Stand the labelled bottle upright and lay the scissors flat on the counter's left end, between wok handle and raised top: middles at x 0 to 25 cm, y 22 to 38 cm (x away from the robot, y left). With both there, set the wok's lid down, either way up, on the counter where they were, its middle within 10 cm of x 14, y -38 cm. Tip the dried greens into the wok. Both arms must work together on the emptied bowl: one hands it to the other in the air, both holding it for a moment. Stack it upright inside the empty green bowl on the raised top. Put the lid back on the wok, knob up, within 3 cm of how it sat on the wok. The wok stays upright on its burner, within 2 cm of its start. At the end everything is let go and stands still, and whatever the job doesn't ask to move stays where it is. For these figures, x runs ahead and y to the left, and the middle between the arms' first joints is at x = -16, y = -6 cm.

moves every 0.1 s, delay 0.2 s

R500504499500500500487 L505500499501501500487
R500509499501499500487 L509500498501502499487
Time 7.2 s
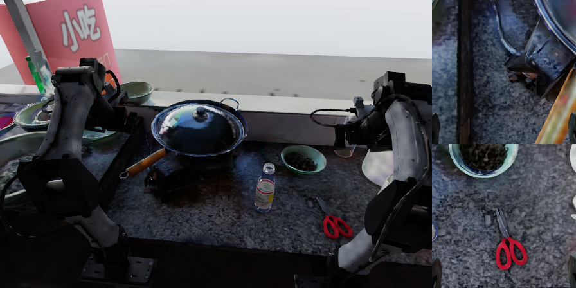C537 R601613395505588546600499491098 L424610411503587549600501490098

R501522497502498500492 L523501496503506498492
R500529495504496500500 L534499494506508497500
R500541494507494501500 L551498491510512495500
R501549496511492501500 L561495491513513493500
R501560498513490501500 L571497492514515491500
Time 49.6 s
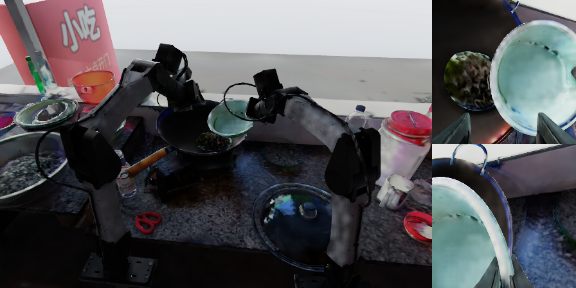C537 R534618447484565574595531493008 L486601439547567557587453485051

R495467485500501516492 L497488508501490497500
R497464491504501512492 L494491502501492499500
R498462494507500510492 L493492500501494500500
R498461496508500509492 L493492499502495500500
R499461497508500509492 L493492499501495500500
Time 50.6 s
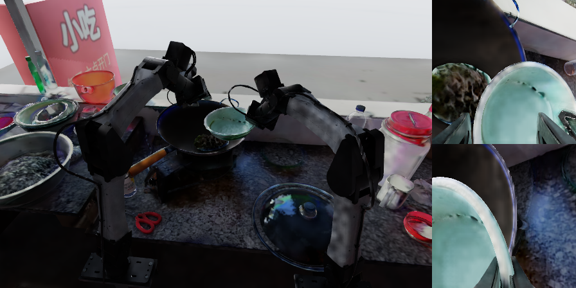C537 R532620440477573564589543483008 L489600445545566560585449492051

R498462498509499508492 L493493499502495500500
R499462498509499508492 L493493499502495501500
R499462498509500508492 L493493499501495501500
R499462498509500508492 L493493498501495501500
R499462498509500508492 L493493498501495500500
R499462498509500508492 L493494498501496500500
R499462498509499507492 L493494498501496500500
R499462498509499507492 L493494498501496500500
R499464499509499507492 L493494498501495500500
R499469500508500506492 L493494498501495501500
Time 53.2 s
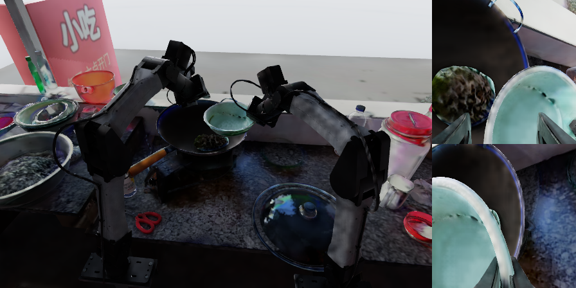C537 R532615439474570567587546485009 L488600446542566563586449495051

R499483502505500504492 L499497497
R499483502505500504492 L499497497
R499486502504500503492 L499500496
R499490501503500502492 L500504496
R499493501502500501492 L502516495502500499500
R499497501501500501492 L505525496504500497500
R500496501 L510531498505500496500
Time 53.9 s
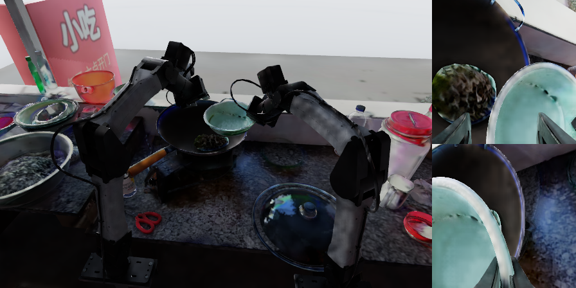C537 R532615439474570567587547485009 L488601445542566562586449496051

R500496501 L515526504507500495500
R499496501 L519518509508500495500
R499496501 L520515510508500496500
R500496501 L515508509507499497500
R500496501 L511504507506499497500
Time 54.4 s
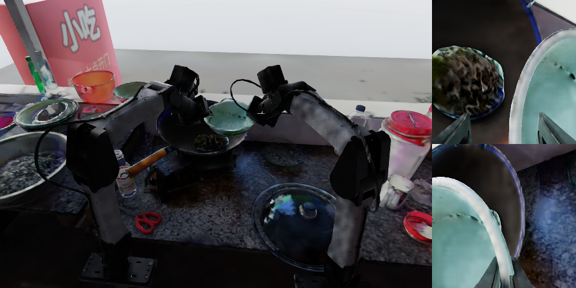C537 R532615439474570567587547485009 L491616441543566561586448495051

R500496501 L506498506505499498500
R499496501 L503497505503499498500
R500496501 L501497504502499499460
R499496501 L501498503502500499460
R499496501 L501498502502500499468
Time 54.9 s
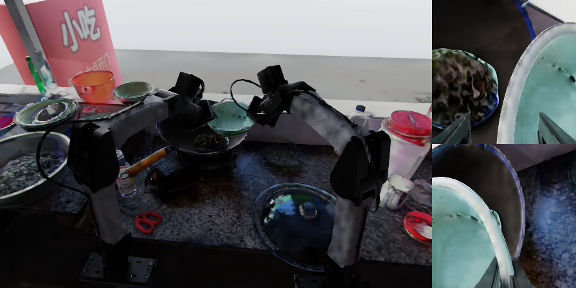C537 R532615439474570567587547485009 L495619443544563564585447494042

R501496502 L498501502501500501485
R501497502 L500501501501502501487
R502497502 L502500500502504501488
R504497502 L504500499502506501490
R505497503 L507500498501508500491
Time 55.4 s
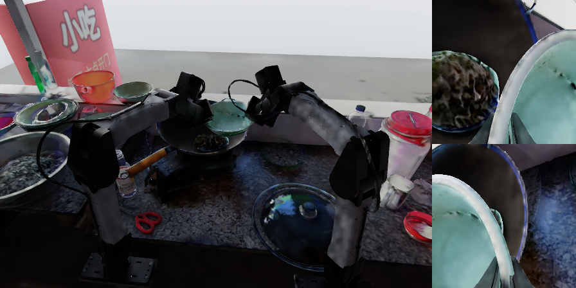C537 R530615439474569567588546486008 L494618444540562567584446499011

R506497503 L507500497501508500491
R506497503 L507500497501508500491
R506497503 L507499497501508500491
R506497503 L507499497501508500491
R506497503 L507499497501508500491
R505497503 L507499497501508500491
R505497503 L507500497501508500491
R505497503 L507499497501508500491
R505497503 L507499497501508500491
R505497503 L507499497501508500491
R505497503500501502538 L507499497501508500491
R506496503500501502538 L507499497501508500491
R506497502500501500527 L508498498501507499493
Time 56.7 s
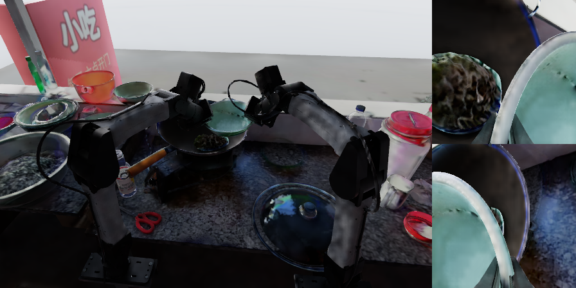C537 R530615439473569567587547487013 L493619444539563567585448499009

R499503496499499497500 L504495502502502498493
R496507494498498496500 L501494504502499497493
R496509493497498495500 L499495505502497497493
R499504493497498495500 L499494505502497497493
R501501492497498495500 L498494506502496498493
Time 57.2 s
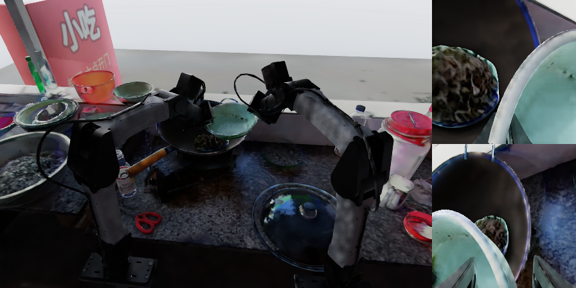C537 R533611441472566570584552485045 L496620442545564563585449491009

R509493491496498495500 L498492506503496497493
R517488490495498493500 L498492506503496497493
R537488482495498489515 L493491507502495497493
R551496475495497483515 L488489507503494497493
R566516464493496477509 L474486507503490497493
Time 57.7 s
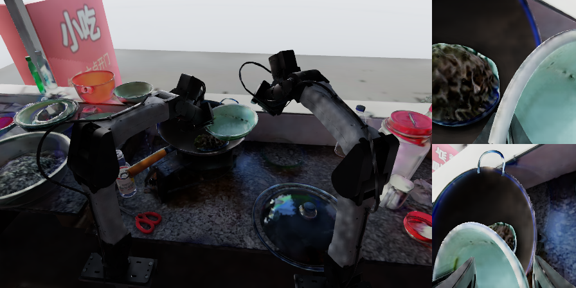C537 R537599441471561574583555487048 L496621441545564562586449491009

R573521457494495473500 L462484506502487498493
R576524453495494471500 L443478504502483498493
R575522455496493471500 L430472503503480498493
R573524459495493471500 L417471502503477498493
R572525461494492471500 L412473500502475499493
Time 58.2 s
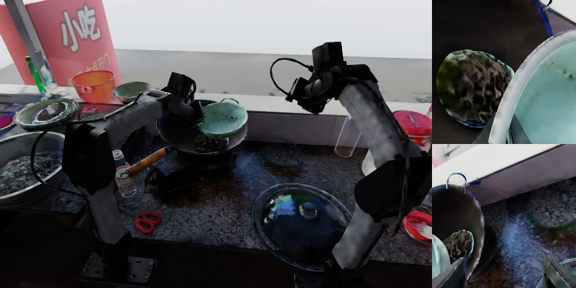C537 R567593428486562577591539485060 L484620443538565565586449500009

R571526464493492472500 L411476500501475499493
R571527465493491474500 L412479499500476499493
R571528473492493479500 L413479500500476500493
R571529480491495484500 L414474501501477500493
R567530491490496490500 L415473503503477500493
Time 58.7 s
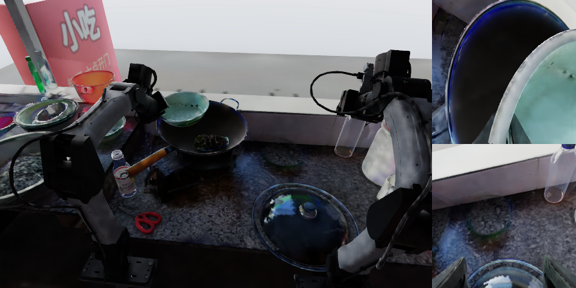C537 R605592410511560579597509479060 L444614446514567573582450530009

R564532498490497495500 L415479506503477500493
R553531504491497499500 L415494511501476500493
R543525506493497500500 L415504514499476500493
R526518506495495500500 L415510517499476500493
R515515506495495500500 L413510519500475502493
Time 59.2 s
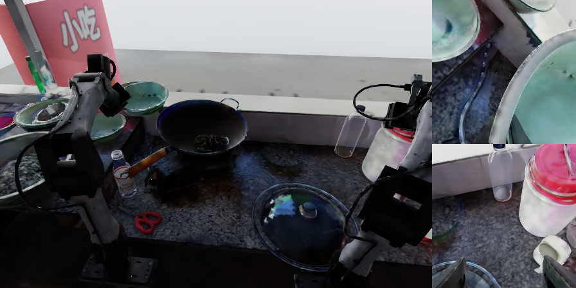C537 R635597404522563575595502470060 L409609448492567574570451552009

R504516506495494500500 L412510520501474503493
R498518506494495501500 L411509522503473504493
R496519505494495502500 L416512522504474505493
R496520505493496502500 L421516520504475506493
R496520505493496502500 L442521516503480507493
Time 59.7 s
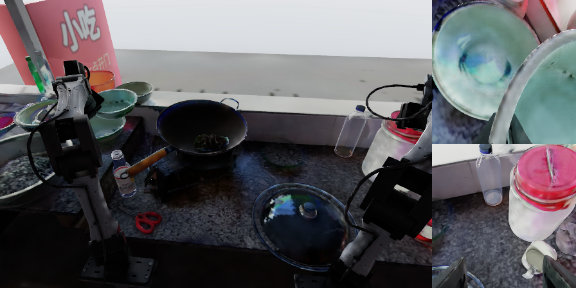C537 R640596404523561576596500471060 L378620455472572563553457573009

R497520504493496502500 L460523512502485507493
R497520504493496502500 L476515509503489507493
R497520504493496502500 L483511506503491506493
R497520504493496502500 L486505507504493505493
R496520505493496503500 L487499506505493504493
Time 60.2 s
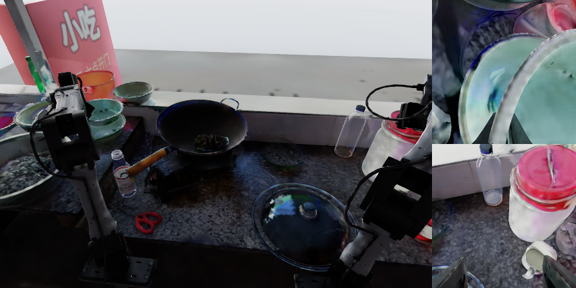C537 R639596404523561576596500471060 L366631457462573557546462580009

R496519504494497503500 L488496506505494503493
R495516503495497503500 L489495506504494503493
R495515502495497502500 L490495505504494503493
R495515502495497502500 L491496505504494503493
R494515502495497502500 L490496505504494503493
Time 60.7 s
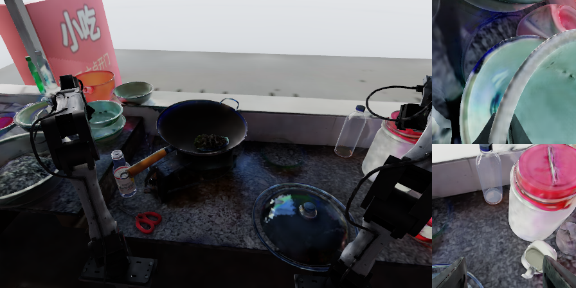C537 R640597405523562575596499472060 L365633458460572557546462580009

R495515502495497503500 L490496504504494503493
R495515502495497503500 L490496504503494502493
R495515502495497503500 L491496504503494502493
R495515502495497502500 L491496504503494502493
R495515502495497502500 L491496504503494502493
R496514501495498502500 L491496504503494502493
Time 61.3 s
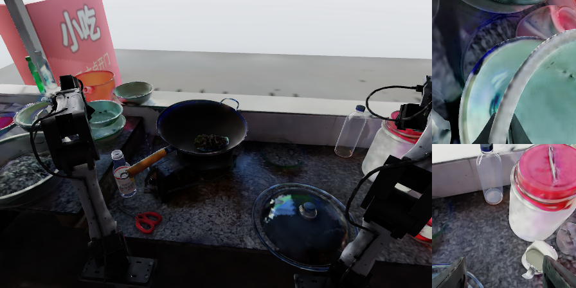C537 R640597405522562575596499472060 L365633458460572557546462580009

R496514501495498503500 L491496504503494502493
R496514501495498503500 L491496504503494502493
R496514501495498503500 L493495504503496502493
R496512501496498502500 L496493504503497502493
R496511501496498502500 L497492503503499501493
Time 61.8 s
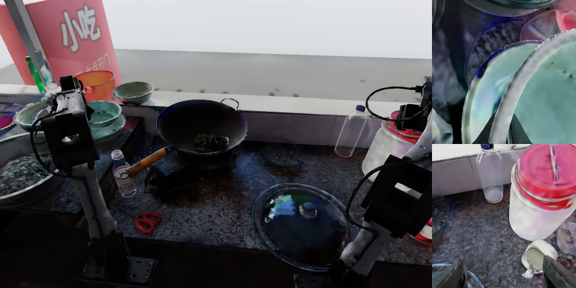C537 R640598405522563575596499472060 L363634458457571555543463582009

R496511501496498502500 L498492503503499501493
R496511500496499502500 L499492503503499501493
R497511500496499502500 L499492503503499501493
R497511500496499502500 L499492503503499501493
R497511500496499502500 L499493503
R496511501496499502500 L499493503
R496511501496499502500 L499493503
R497511500496499502500 L499494502
R497510501497499502500 L500494502
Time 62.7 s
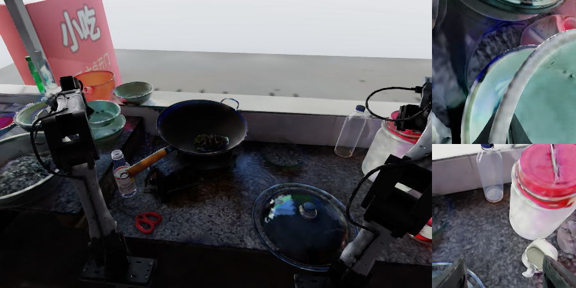C537 R640598405522563574596500473060 L362633458456571556543462582009

R498510501497499502500 L499496502500499500493
R498510501497499502500 L499499502499497500493
R498510501497499502500 L500506501496494499493
R498510501497499502500 L501514499492491497493
R498510501497499502500 L502523497489490496493
R497509501497499501500 L501527494487489496493
R497508500497499501500 L501528491489491497493
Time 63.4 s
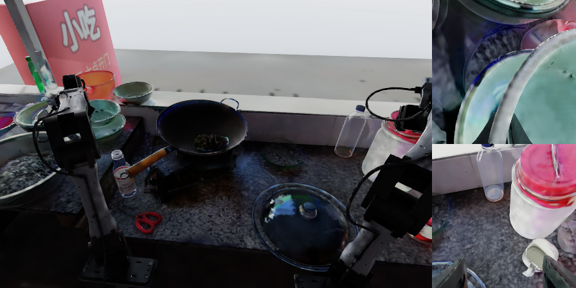C537 R640599405521564574596500473060 L362635461453572551538464585009

R498506500 L501526489492493498493
R499505499 L501521490495496499493
R500505500 L500520491496497499493
R500503500 L500513493497498499493
R500503500 L500506496
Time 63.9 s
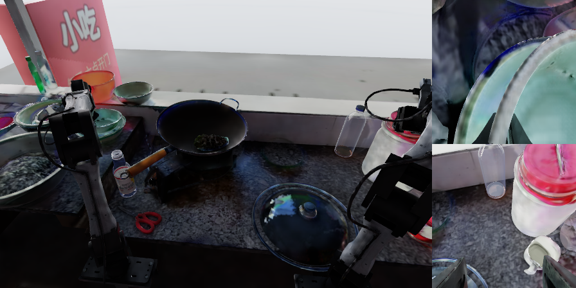C537 R639600405520565573596501474060 L362643460452577542531470590009

R500503500 L499503497
R500502500 L500503496
R500502500 L500504496499499500517
R500502500 L500504496499499500517
R500502500 L500504495498499500514
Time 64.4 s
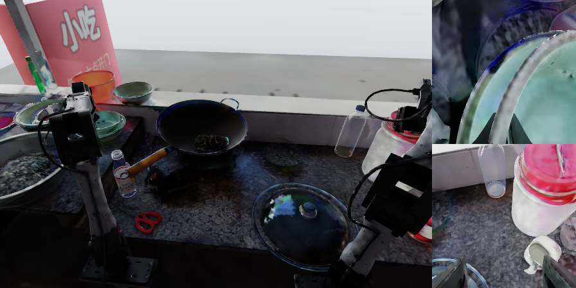C537 R639600405520565573596501474060 L362644460452577542531470590010

R499502500 L501507492496499500500
L502508491495500499500
R500502499 L502509491495500499500
R501502499 L502504488495500499500
R501502499 L501499487495500499500
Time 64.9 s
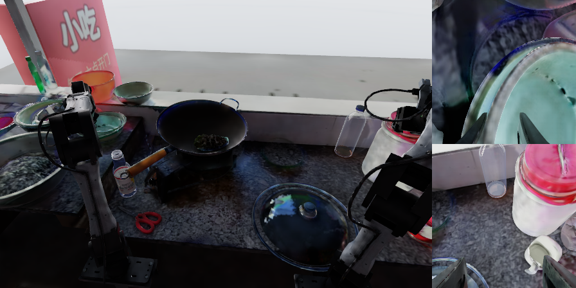C537 R639600406519565573597501474060 L362643461451575544530468590024

R501502499 L499483484495500499500
R501502499 L499467481495500499500
R501502499 L508447479495505501540
R501502499 L518439476494509502540
R501502499 L547455465491523506540
R500502499 L571469456490534510523
L589480451490543514514
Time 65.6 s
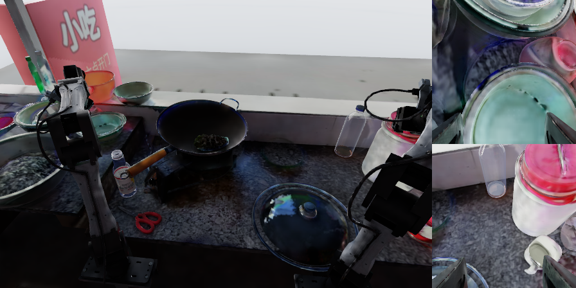C537 R639600405519565573597500474060 L361624461449570550534464587067

L591477461494548518500
L586479468497549519500
L584485470497549520500
L586493469496548518500
L589497467496547518500
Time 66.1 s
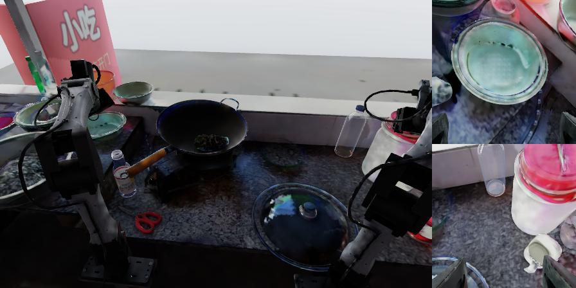C537 R639601405520566572596500474060 L393610443466562571577475559085

L591503465496545516500
L591508462496544514500
L589515461495541512500
L588521459494538510500
L587528458493535508500
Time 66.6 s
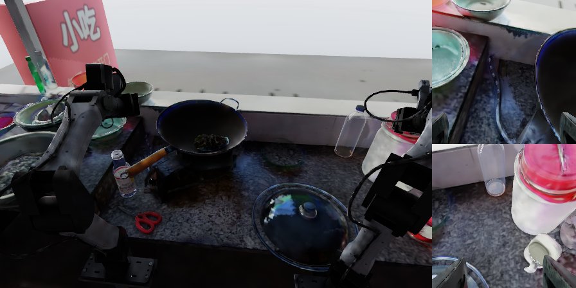C537 R639601405520566572596500473060 L428601431499552586599491506085

L585532458493532507500
L581534459493529506500
L578534461495527506500
L575532464497525505500
L574530466498523504500
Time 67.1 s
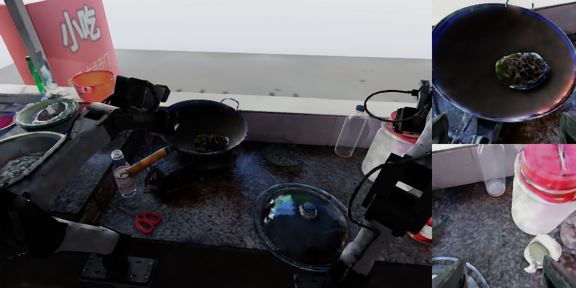C537 R639601405520566572596500474060 L470604413541551575588497453085

L574530469499522503500
L576533474499521503500
L576541477499519503500
L577544479499518503500
L576547481500517503500
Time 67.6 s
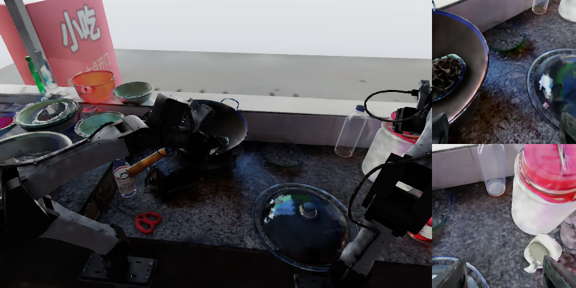C537 R639601405520566572596500474060 L504612397565551556566498425085

L575549484501516502500
L573554487501515502500
L572558488501514502500
L570561490501513501500
L570561490502513501500
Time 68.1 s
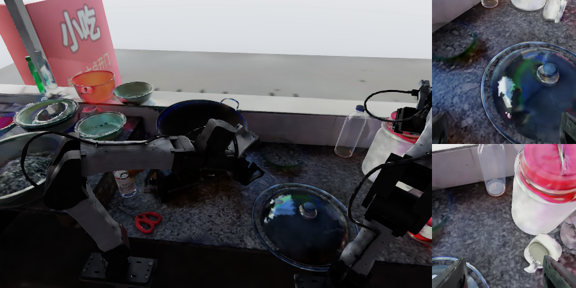C537 R639601405520566572596500474060 L532628390574552543550499414085

L568554492502512500500
L568547493503512498500
L558538493503511498500
L547534493502510499500
L531526494502508501500
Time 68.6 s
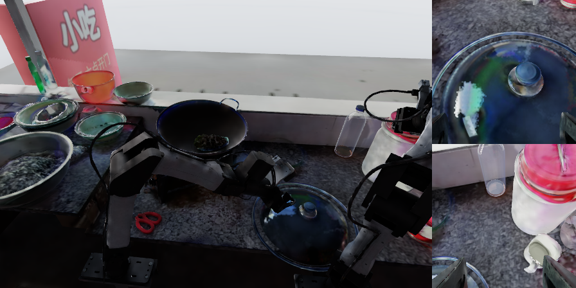C537 R639601405520566573596500474060 L560653386579553532539499408085

L521521495501507502500
L509516495501505503500
L503515495501504504500
L499516495500503505500
L498517495500503505500
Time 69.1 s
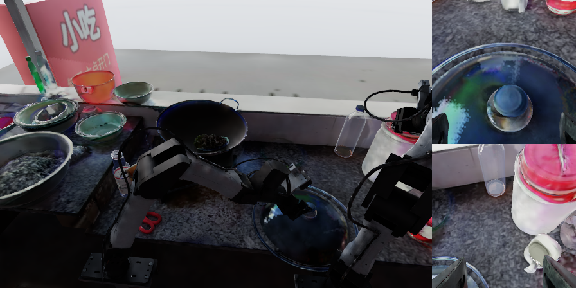C537 R639601405520566573596500474060 L572657385583548528533498406085

L497518495500503506500
L497518495500503506500
L497519495500503506500
L496519495500503506500
L496520495500503507500
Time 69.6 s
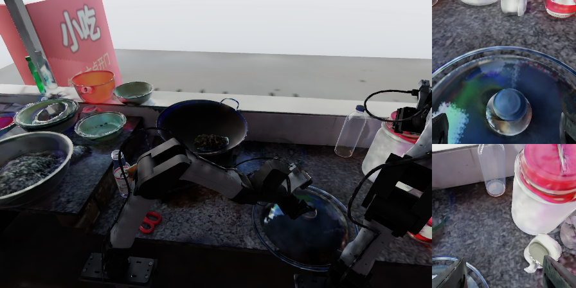C537 R639601405520566573596500474060 L572657385583547528533498406085

L496520495499503507500
L496521495499503507500
L496520494499503507500
L496521495499503507500
L496521495499503507500
L496521495499503507500
L496521495499503507500
L496521495499503507500
L495519496499502507500
L495515496499502506500
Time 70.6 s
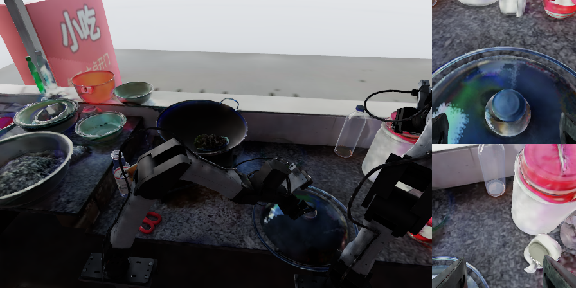C537 R639601405520566573596500474060 L572657385584547528532499405085

L496510497500501504500
L497506498
L497506498
L497506498
L497506498
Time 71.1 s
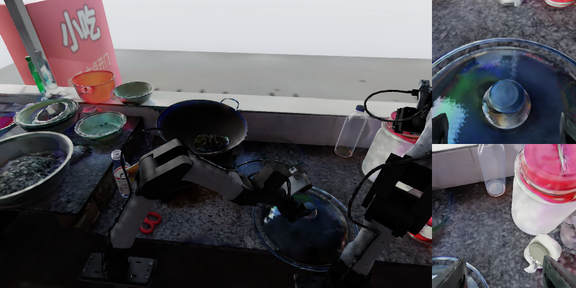C537 R639601405520566573596500474060 L572660384582550526531500405085

L497506499
L501509500
L506512502
L516519505
L525523508
L528523509
L526522508
L519516506
